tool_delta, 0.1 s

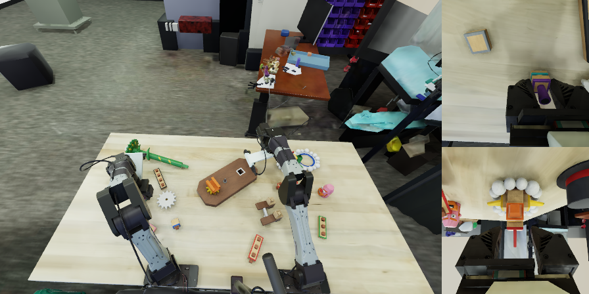R 370 770 572, 69 70 18, -28 3 96, 57. L -355 845 372, 0 100 -1, 100 0 6, 31. Camera 865, 2 78 63, 100 -2 0

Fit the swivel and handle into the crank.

R499500496499500500501 L501500497500500500469
